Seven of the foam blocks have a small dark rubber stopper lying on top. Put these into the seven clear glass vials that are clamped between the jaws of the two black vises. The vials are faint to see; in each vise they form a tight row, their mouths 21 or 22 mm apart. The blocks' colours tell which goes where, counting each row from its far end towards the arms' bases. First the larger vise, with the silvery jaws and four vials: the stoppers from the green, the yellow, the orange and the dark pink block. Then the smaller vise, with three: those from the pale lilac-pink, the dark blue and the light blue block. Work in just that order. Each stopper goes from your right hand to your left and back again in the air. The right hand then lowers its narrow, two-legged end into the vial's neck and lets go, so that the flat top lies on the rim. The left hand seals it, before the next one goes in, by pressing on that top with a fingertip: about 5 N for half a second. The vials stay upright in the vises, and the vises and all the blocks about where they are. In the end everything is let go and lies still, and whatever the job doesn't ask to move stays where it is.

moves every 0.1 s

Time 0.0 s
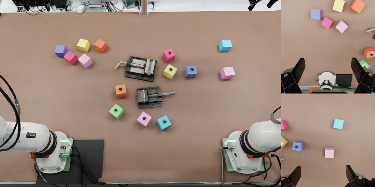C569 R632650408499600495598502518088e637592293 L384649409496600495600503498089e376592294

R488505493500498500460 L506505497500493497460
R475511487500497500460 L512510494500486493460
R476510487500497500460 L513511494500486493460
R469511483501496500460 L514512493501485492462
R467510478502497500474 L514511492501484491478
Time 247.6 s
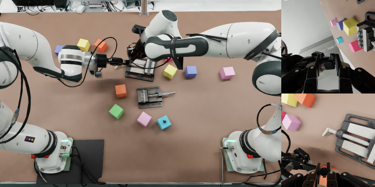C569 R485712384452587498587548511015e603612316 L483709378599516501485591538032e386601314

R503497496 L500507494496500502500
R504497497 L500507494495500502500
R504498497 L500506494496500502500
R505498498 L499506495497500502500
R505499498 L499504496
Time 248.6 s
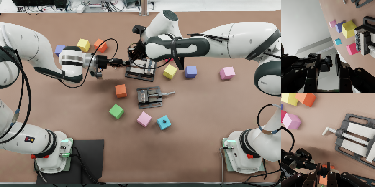C569 R486711383452588498587548512015e604611315 L483711377598518501483593533032e387601314

L499498499
L499498499
L499498499
L499498499
L499498499
L499498499
L499498499
hold
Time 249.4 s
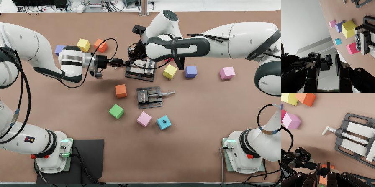C569 R486711383452588498587548512015e604611315 L483711377598518501483593534032e387601314

hold
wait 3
L505502500501501500500
L509504501501502500500
L510504501
L511504502
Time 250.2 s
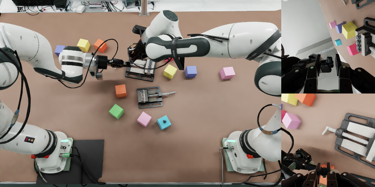C569 R486711382452588498587548512015e604611315 L484711376598518500483592534032e387601313

L512504504
L513504506
L513505507
L513505508
L512505508
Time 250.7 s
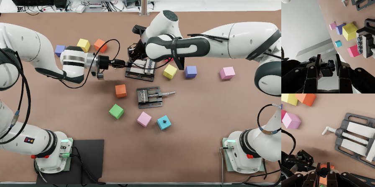C569 R486711382452588498587548512015e604611315 L486711375598519499483592535032e388601313

L512506509
L511506509
L511506509
L510506509
L510506509
L509506510
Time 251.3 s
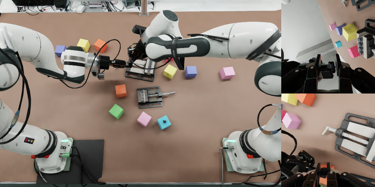C569 R486711383452588498587548512015e604611315 L487711375598519498483592535032e388601314

L509505510
L508505509
L506504508
L502502505
L500500503
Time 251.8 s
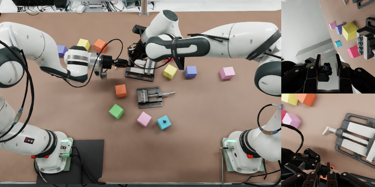C569 R486711383452588498587548512015e604611315 L489713377598518499483593534032e389603317

L498498501
L497497499
L497497499
L497497498
L498497498
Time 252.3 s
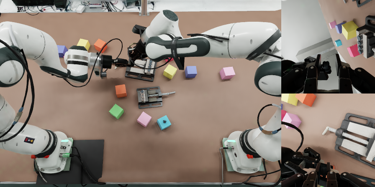C569 R486711383452588498587548512015e604611315 L489713378598518499484592535032e389604317

L498498497
L499498497
L498498497
L498498497
L498498497
L498498497
L499498498
hold
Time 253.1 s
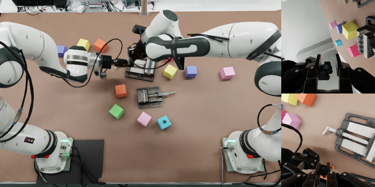C569 R486711383452588498587548512015e604611315 L489712377598518499484592535032e389603316

hold
hold
hold
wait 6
L500501500500500500479
L500501500500500500479
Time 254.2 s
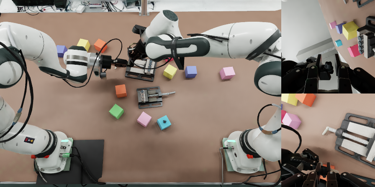C569 R486711383452588498587548512015e604611315 L489712377598518499484592535021e389603316

L500501500500500500482
hold
hold
hold
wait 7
R501500501500500499515
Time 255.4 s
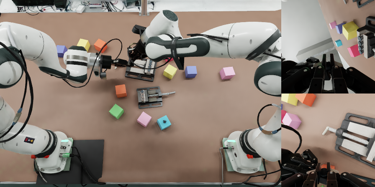C569 R486711383452588498587548512016e604611315 L489712377598518499483592535010e389603316

R501500501500500500515
R501500500500500500515
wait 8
R501498500
R503496500
R506490500
R509484500
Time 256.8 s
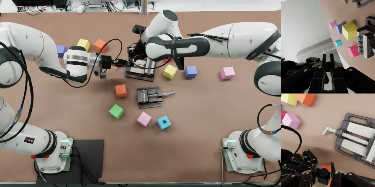C569 R486711383452588498587548512031e604611315 L489712377598518499483592535010e389603316

R512478500
R515474499
R512475492500501493508 L501500501519504500500
R508479485499503487508 L501500501539507500500
R504484481499506482507 L501500501554510500500
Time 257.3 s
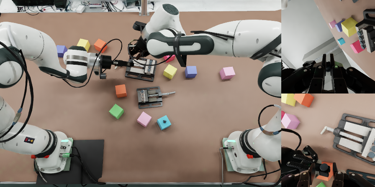C569 R489705382458590497590543509039e605609313 L488712377598518499485582556010e389603316

R499487481500507479500 L501499500560511500500
R498489482501507479500 L502499500562512500500
R497490485502507478500 L503498499563512500500
R498493494502506485500 L503498499564513500500
R497498502502504491500 L503497499564513500500
